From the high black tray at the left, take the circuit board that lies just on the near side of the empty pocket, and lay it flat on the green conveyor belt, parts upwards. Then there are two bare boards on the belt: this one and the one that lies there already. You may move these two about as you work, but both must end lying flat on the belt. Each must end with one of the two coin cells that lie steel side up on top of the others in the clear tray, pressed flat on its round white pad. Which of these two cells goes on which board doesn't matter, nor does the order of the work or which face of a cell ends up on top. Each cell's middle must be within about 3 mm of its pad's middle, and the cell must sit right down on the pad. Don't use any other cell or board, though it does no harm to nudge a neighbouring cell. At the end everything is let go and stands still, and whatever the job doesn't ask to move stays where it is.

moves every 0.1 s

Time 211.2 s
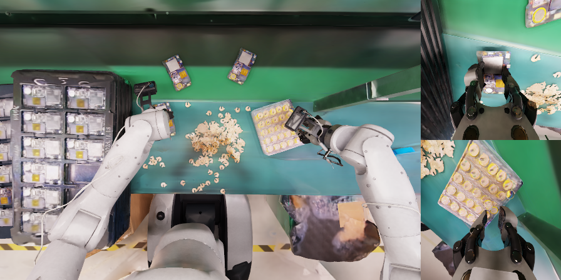C591 R569690256468591527556495583025e607611169 L451708274492597523598504520036e412639190

R506501499 L500505500497498501490
R504501500 L500502501
R502500501e502495501 Le506502498
Re502495501 Le505502497
R502499501 L501501498
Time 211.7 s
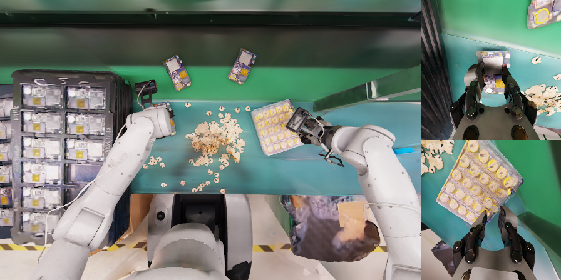C591 R571690255468591527556495583025e607609169 L451709274491597520598505522036e415639191

R502499501
hold
hold
hold
hold
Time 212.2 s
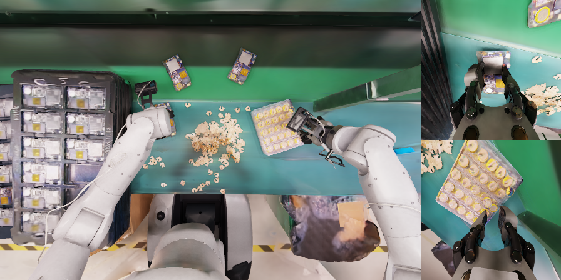C591 R571690255468591527556495583025e608609169 L451709274491598520597505522036e415639191

hold
hold
L500503500
L500505500
L500505500
L500504501
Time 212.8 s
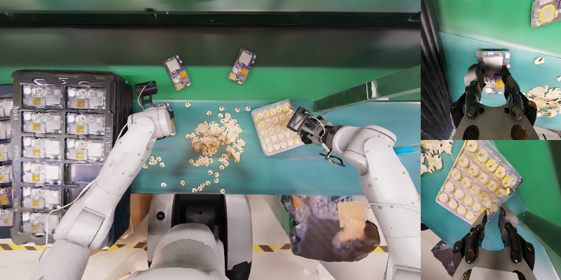C591 R571690255467591527556495583025e608609169 L451711274490598520597505522036e416639191

L501505501
L501505500e507503495
L501503500e507503494
L501503500
L501502500
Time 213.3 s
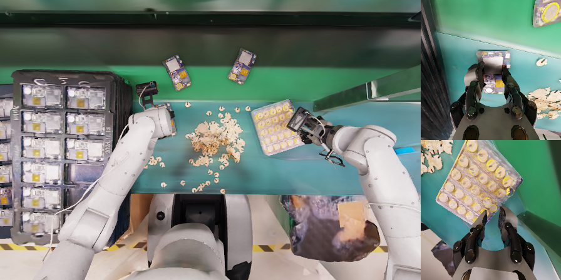C591 R571690255468591527556495583025e608609169 L451712274490598520597505522036e418640189

L500502500
L501502501
L500502501
L500500500
hold
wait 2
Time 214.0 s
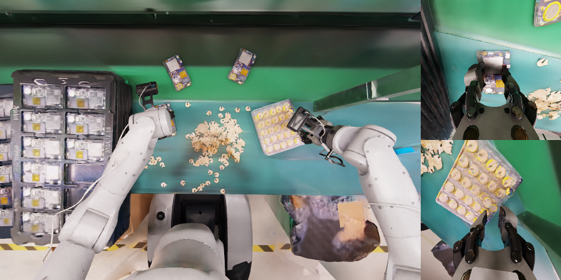C591 R571690255468591527556495583025e608609169 L451713274490598520597505522036e418640189

L500500500500500500514
L500500500500500500514
L500500500500500500511
hold
hold
